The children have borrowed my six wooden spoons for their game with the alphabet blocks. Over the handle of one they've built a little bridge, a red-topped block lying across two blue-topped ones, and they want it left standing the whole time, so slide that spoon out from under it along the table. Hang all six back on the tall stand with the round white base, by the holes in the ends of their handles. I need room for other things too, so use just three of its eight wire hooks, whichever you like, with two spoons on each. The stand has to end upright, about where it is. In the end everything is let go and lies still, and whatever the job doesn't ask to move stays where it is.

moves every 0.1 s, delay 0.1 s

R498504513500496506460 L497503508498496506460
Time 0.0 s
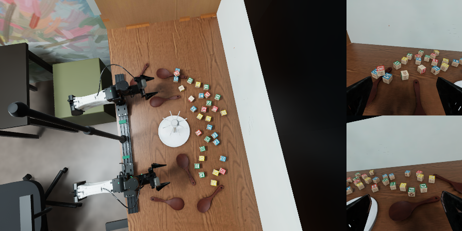C579 R495769221597505525524514404082 L475773344596513526527491404083

R497508526500492512460 L495506516496492513460
R492509547497487520469 L490506529492486522468
R489501557496486522487 L486501537490482525486
R488497564491488521493 L483501542487479527493
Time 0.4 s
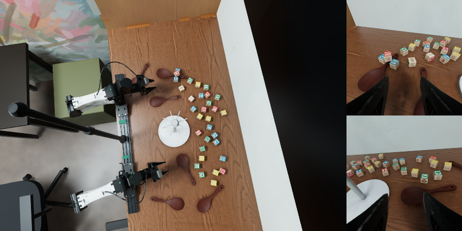C579 R490777240583534544541515410041 L470781354581545537546491411040

R490497564488492519500 L481502542485478528500
R493497566485497515500 L479503542482478527500
R496496567485501512500 L478503542481477526500
R501497570486505509500 L477504541479477524500
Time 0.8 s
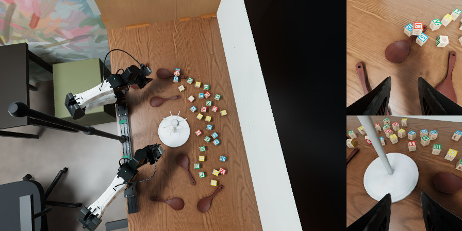C579 R483783261566561544552505415040 L461786365551577539567493426040

R505500573487508508500 L476505540478477524500
R510499576491512506500 L473508538477477522500
R512500579494514506500 L472508538477478520500
R515499580499516505500 L476516533481481516500
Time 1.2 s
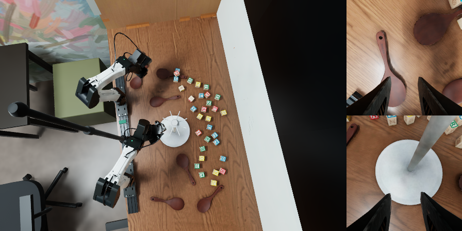C579 R483789288557579523547491412040 L450792376512598515586498450040

R518498583503516505500 L480523527484484512500
R519498583508517505500 L487525516491490507500
R519500583511517505500 L493523510496494504500
R516504578513517506500 L498513506500497501500
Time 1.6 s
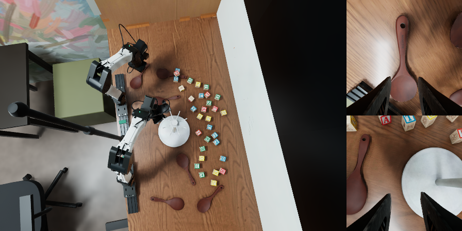C579 R489791314554583515534494406040 L446799381503600505591499458040

R513508575514517507500 L496508502499497501500
R508517560512515507500 L494506500499497501500
R504525547511512506500 L495505500499497501500
R500528528506508505500 L496505499
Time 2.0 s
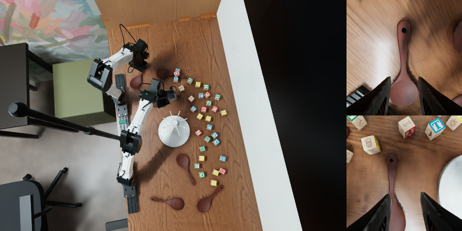C579 R492797332551585515522504402040 L446799382503600505591499459040

R498526516503505504500 L496505499
R497515509502503502500 L497504499
R498505507502502500500 L498502500
R499498507503502499500
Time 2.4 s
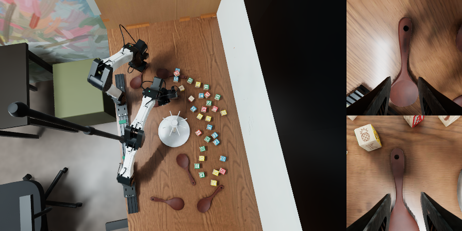C579 R492804334548587513518504402040 L446800381502600504592499460040

R499497507503502499500
R499499506
R498499506
R498501504
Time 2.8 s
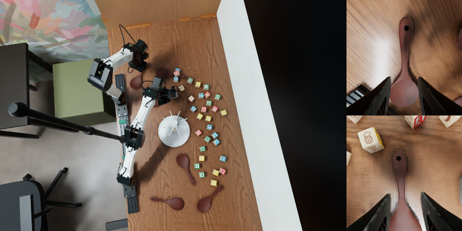C579 R492803335549586514517507402040 L445801382502600504592500461040

R499502502
hold
hold
R501498500
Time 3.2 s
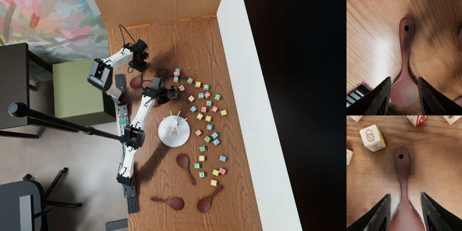C579 R491804336549586514517507402040 L445801382502600504592500461040

R501498499
hold
hold
hold
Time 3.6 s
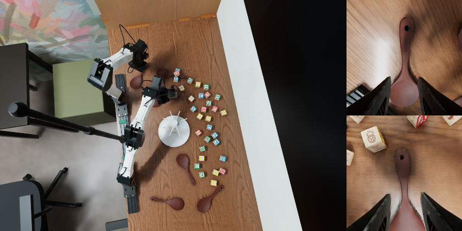C579 R492804336549586515516507402040 L445801382502600504592500461040

R500509500498499500500 L502507500500502501500
R500517502496498500500 L504514499500503503500
R500533501495498500500 L503524497499503505500
R499544500494498501500 L501530496498503505500
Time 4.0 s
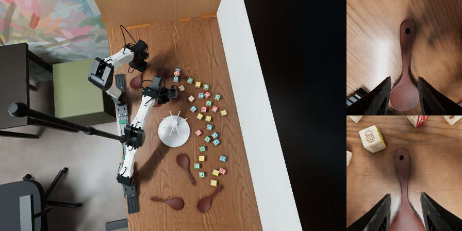C579 R492808336549586513516505401040 L446805383500600505592502460040

R498533501496498501500 L501529495498503504500
R497522500497499501500 L501526495498503504500
R497510501 L500518497499502502500
R498504502 L499513498500501501500
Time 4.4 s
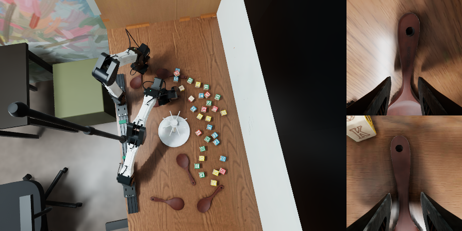C579 R492816336548587510517503401040 L445814382497600503591504459040

R499503502 L499506498
R499503501 L500502498
R499503500 L501501498
R499503500 L502500498
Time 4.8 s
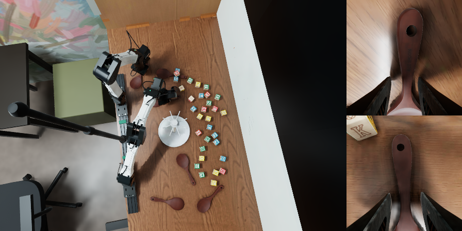C579 R491815337549587511517503401040 L445815382497600503591504459040

R499503499 L502500498
R499504498 L501500498
R499503498
R499503499
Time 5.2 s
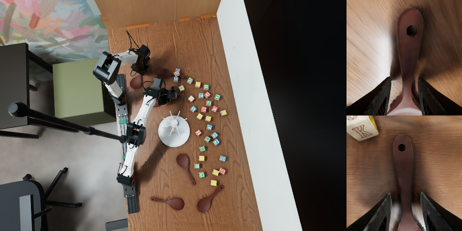C579 R491816337549587511517503401040 L445816382497600503591504459040

hold
hold
hold
R500500500500499500460 L501500500500500500460
R500500500500499500460 L501500500500500500460
